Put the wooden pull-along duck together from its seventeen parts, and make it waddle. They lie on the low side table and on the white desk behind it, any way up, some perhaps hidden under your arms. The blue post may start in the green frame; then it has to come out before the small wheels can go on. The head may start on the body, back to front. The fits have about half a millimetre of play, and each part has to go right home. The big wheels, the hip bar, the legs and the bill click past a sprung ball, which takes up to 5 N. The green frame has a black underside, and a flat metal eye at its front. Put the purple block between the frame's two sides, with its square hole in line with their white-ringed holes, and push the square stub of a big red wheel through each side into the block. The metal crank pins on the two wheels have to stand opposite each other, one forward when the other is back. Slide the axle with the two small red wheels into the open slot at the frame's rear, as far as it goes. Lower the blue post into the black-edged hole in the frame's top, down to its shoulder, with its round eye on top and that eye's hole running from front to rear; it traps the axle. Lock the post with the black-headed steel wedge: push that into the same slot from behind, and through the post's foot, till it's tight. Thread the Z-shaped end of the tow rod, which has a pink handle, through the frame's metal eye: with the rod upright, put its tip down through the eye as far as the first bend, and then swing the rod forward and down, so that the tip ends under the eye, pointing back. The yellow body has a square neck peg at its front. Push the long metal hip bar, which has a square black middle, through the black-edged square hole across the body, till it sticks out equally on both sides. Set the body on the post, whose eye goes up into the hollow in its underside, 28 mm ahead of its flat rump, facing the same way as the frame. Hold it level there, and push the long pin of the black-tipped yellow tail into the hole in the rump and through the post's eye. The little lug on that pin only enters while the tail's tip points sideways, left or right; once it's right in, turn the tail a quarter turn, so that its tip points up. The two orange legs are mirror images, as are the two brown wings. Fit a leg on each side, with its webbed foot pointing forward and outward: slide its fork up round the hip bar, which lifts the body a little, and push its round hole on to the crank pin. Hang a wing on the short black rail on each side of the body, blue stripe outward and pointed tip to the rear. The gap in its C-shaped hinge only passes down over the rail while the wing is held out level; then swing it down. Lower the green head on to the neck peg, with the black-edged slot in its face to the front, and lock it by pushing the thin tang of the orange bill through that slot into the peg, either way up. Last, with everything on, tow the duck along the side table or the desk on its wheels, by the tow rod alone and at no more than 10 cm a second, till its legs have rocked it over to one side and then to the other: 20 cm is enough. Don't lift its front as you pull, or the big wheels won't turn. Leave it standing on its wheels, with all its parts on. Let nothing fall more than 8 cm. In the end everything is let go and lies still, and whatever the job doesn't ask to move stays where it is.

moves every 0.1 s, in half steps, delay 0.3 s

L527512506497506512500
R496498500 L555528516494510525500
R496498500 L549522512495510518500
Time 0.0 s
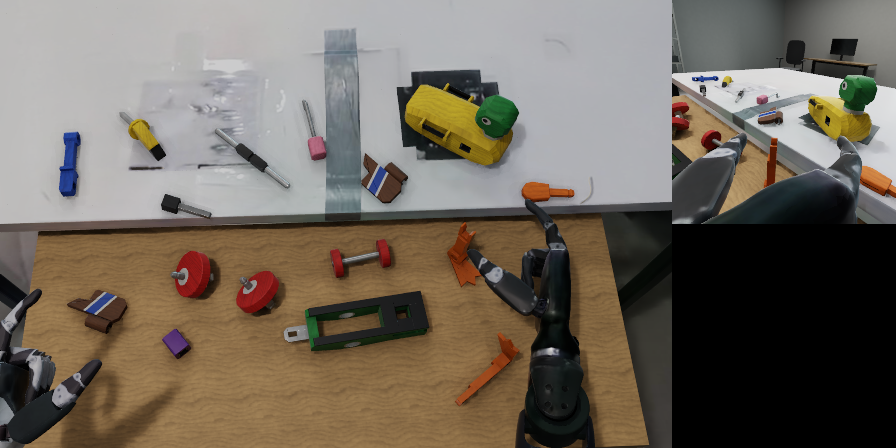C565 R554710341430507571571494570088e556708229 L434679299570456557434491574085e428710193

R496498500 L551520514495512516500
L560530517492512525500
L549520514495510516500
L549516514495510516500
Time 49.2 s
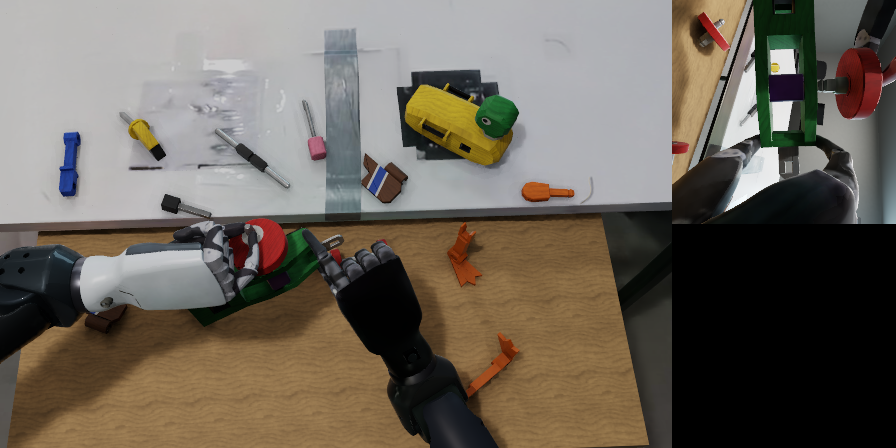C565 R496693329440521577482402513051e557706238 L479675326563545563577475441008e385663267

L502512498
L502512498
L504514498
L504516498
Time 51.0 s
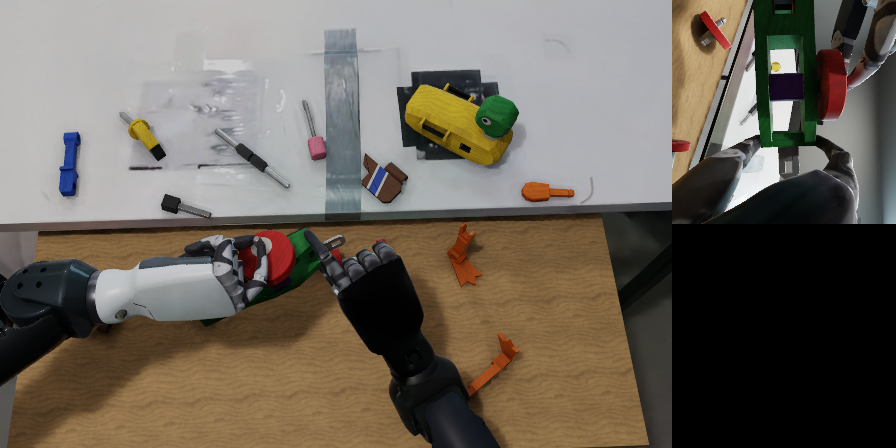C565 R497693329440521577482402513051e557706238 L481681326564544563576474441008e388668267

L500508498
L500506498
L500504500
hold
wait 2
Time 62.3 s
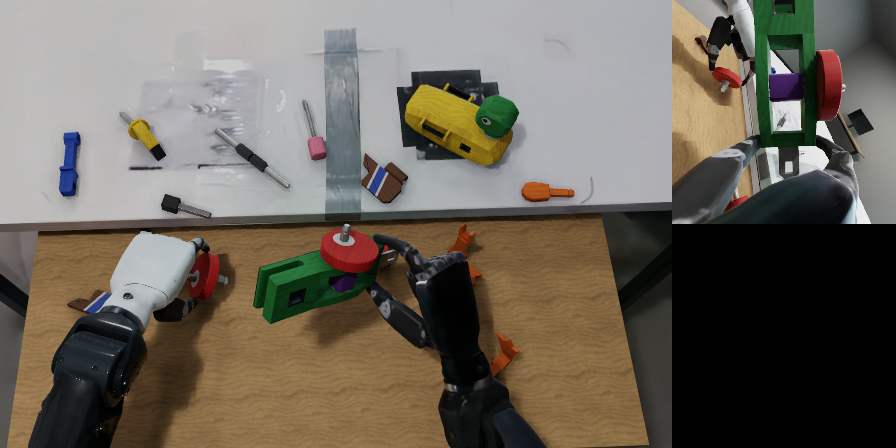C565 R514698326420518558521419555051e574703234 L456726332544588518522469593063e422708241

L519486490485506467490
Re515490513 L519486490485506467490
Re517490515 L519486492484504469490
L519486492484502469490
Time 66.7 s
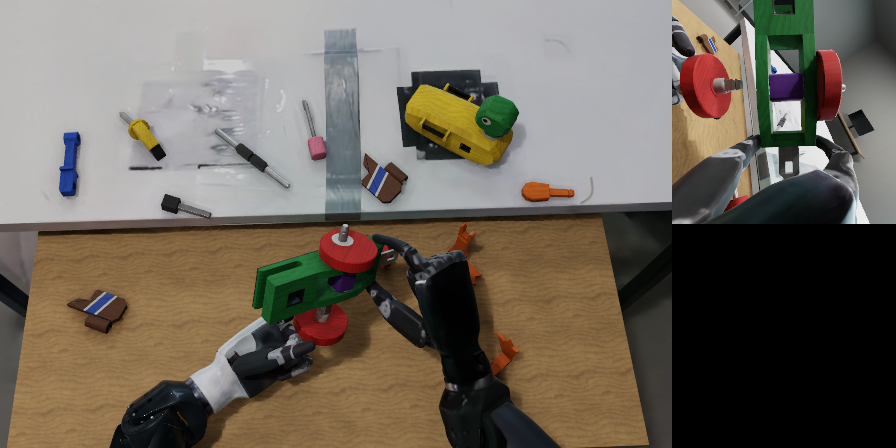C565 R514698326420519558520419554051e580700239 L497709309568429519530551581063e441715226

L504494502
L499490510
L499488508
L501486508e465494517
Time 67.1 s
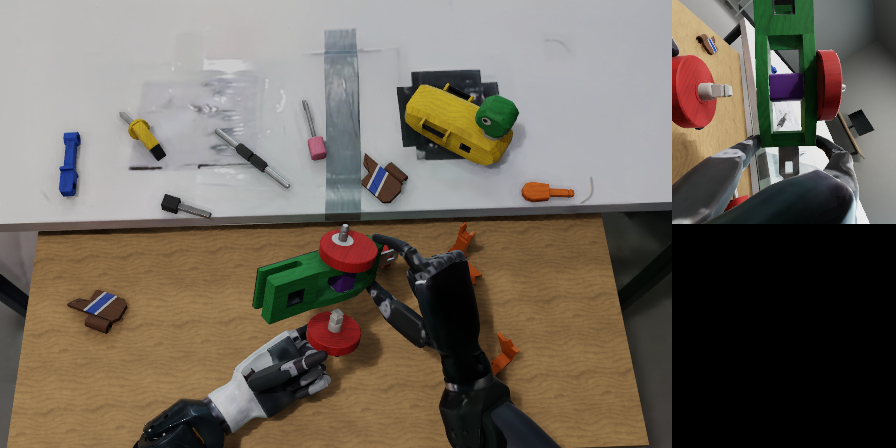C565 R514698327420519558520419554051e580700239 L500709306562427527535557574063e439715224

L501488510e458494521
L500490506
L498492506
L498494504e487498507
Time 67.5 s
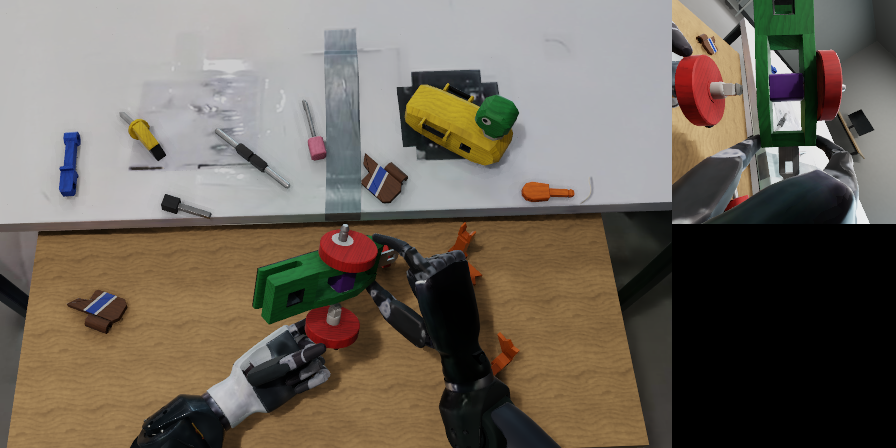C565 R514698327420518558520419554051e580700239 L500707308562426528535557575063e437715225

Le488498505
hold
L496500502
hold
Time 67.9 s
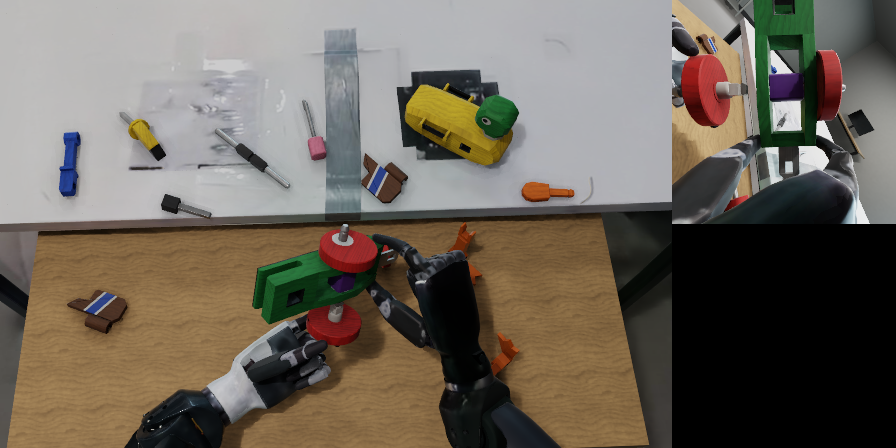C565 R514698327420518558520419554051e580700239 L500706308562427527535557575063e433714227

hold
hold
hold
hold
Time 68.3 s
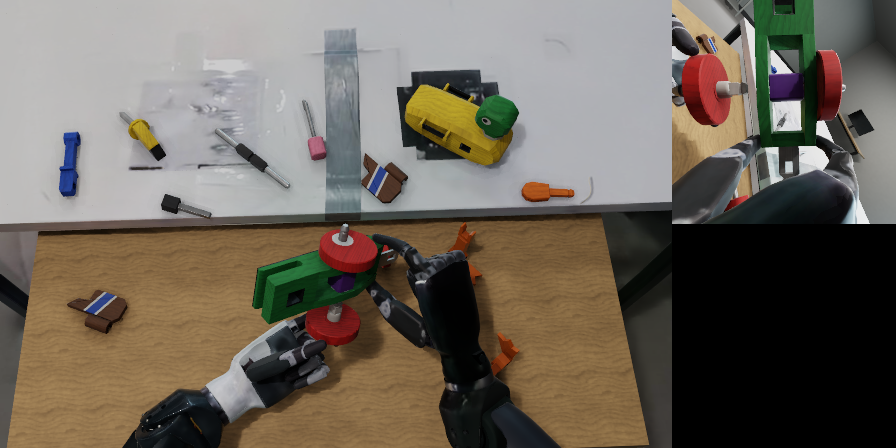C565 R514698327420518558520419554051e580700239 L500706308563427526534556575063e432714228

L500492504498502500490
L499486508498506500490
L501482508500506502490e468490531
L501484510500504502490e462488531
L504486506
L505484508
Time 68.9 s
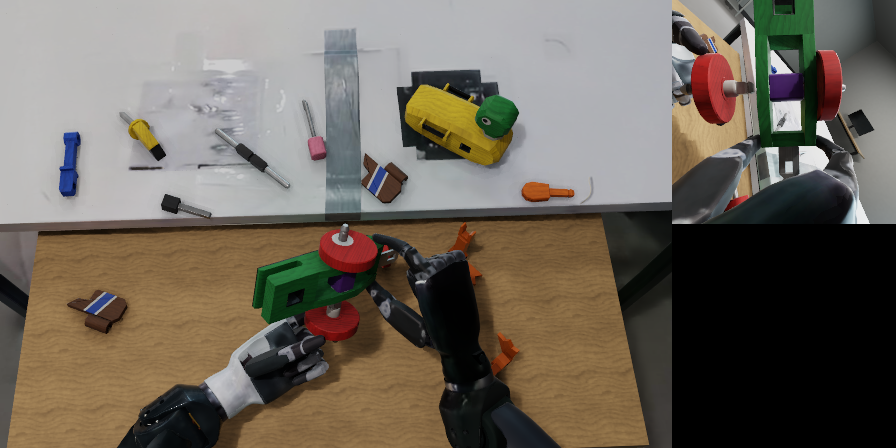C565 R514698327420518558520419554051e580700239 L500705310563427527535557574063e431713229

L505478510e480490526
L507474512e472486532
L503484508
L500492502
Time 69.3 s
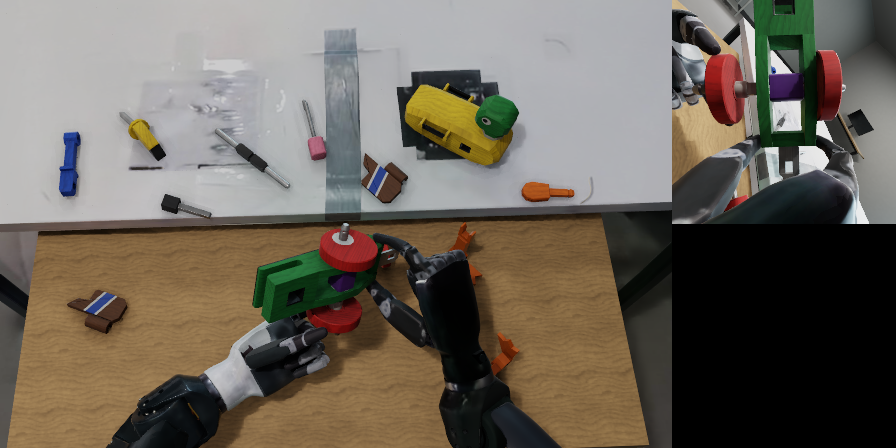C565 R514697327420518558521419554051e580700239 L501702311564427526536558573063e427712233

hold
hold
hold
L500494502
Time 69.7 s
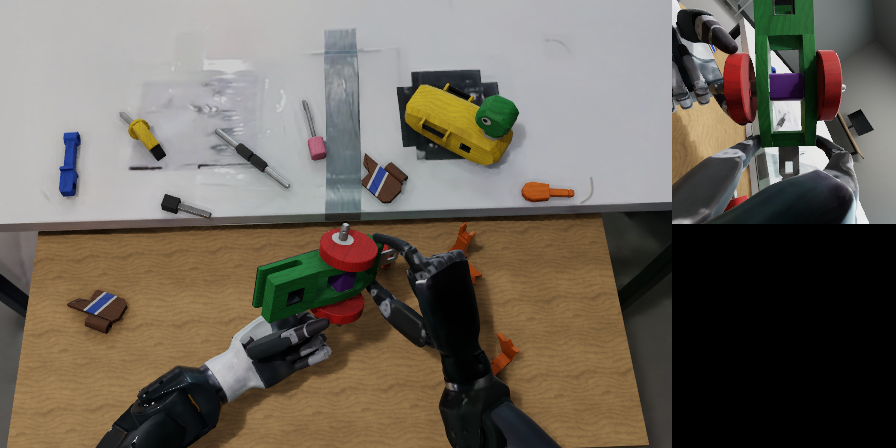C565 R514697327420518558521419554051e580700239 L501700313564428526536558574063e424710237

L500490506498502500490
L501488508e478486524
L503484508e472484528
L500488506
L500490502
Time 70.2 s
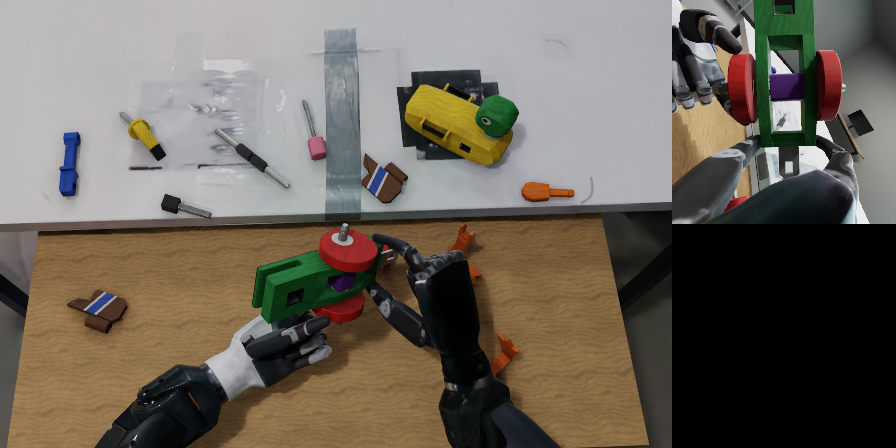C565 R514697327420518558521419554051e580700239 L501699313564428526536559573063e423710238

L500492502
L500494500
L500494500
L500494500
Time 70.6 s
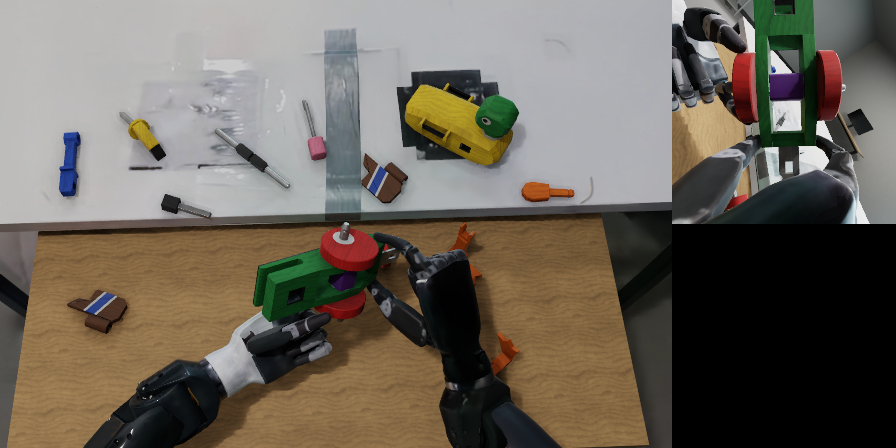C565 R514697327421518558521419554051e580700239 L501698314565429526536559572063e420708241

L500494502
L500494502
L500496500
L500496500
L500496500
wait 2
L500498500502500500516
L500498500502500500516
L500498500502500500513
L502506500
L502510498
L500510498
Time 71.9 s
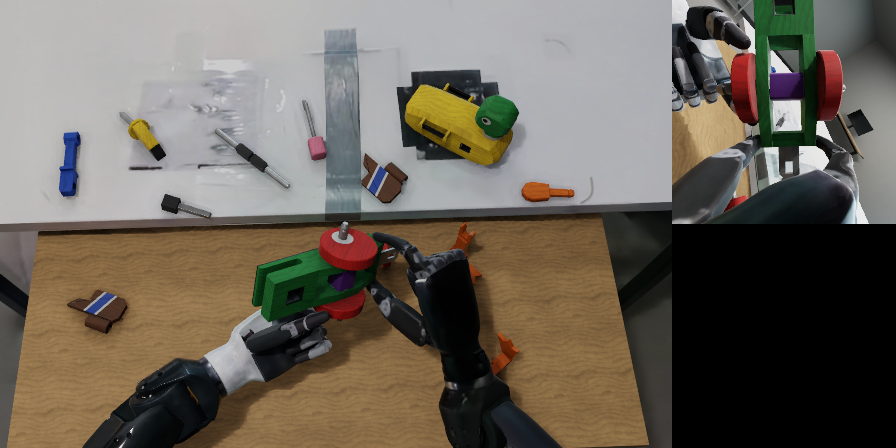C565 R513697327420518558520419554051e580699240 L501697314564427525536557573068e420708241

L500508498
L485524493
L473540488
L447538492494496506500
L428534498491492513500e427474486
L436522501493492513500e429470495
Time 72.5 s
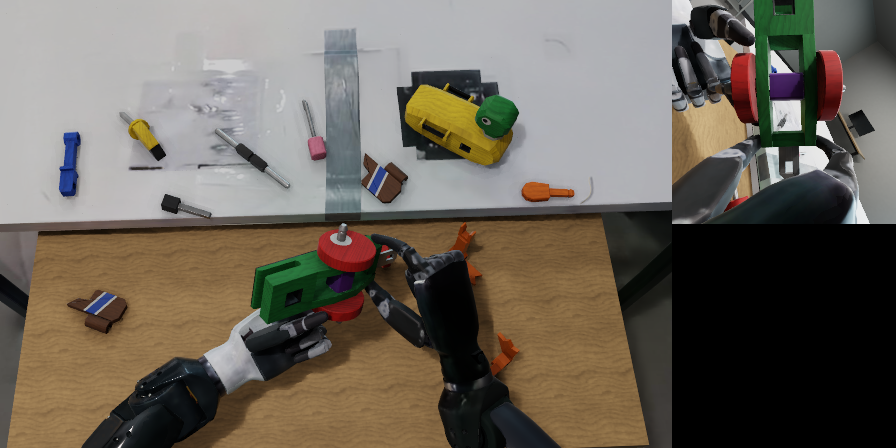C565 R513698326420519557520419555051e580699239 L500697314564426524538556574069e419708241

L434516505495492516496
L429512512493490519500
L423512512491488519500
L419514514492486523500e425452496
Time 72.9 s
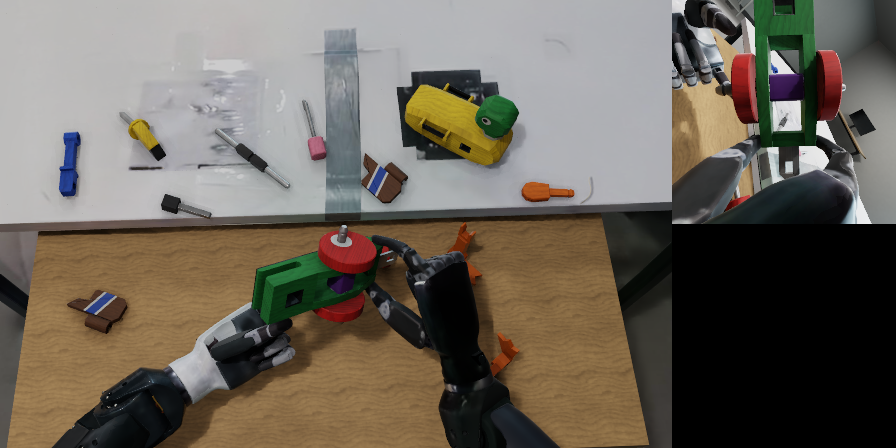C565 R513698326420519557520419555051e580700239 L489702314567432529531561573070e409704239

L421514514490486525500e424446500
L423512516492488525500
L425506520492488523493
L423508522490486525493
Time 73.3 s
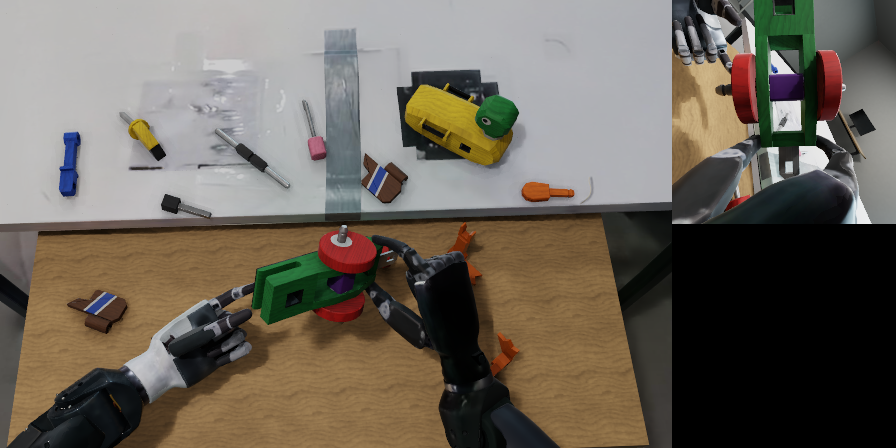C565 R513698326420519557520419555051e580700239 L476704316571442539517569571070e398698237

L433508517492488523500e448448508
L433506521492486523500e451442512
L430504525492486527500
L442498525496488522500
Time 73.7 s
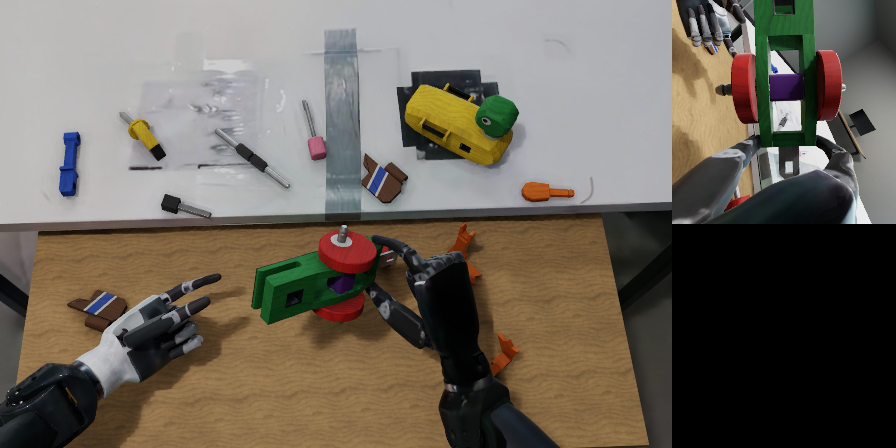C565 R513698326420519557520419555051e580700239 L462706320574455549500574567065e388690237

L442500525494488523492
L436506527490486525492e469448518
L448504522492488521500e471450520
L444500526494488523500
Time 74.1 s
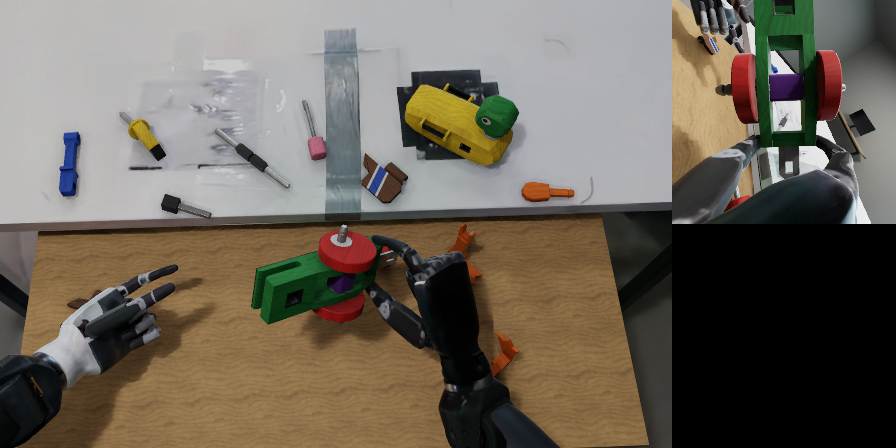C565 R513698326420519557520419555051e580700239 L450707325575469559483576562063e381681239

L438502531492484527500
L452502526494488521500
L454502526492488521492e488460525
L444510530486484527492e488454533
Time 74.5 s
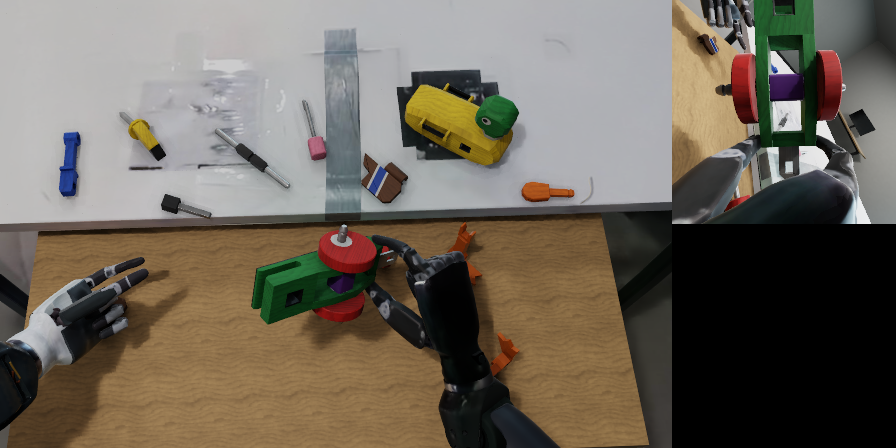C565 R513698326420519557520419555051e580700239 L440709329572484567466577554057e377673242

L435506539487482533493
L435496547490482533500
L443498546490482531500
L449502544488482531500e510464553
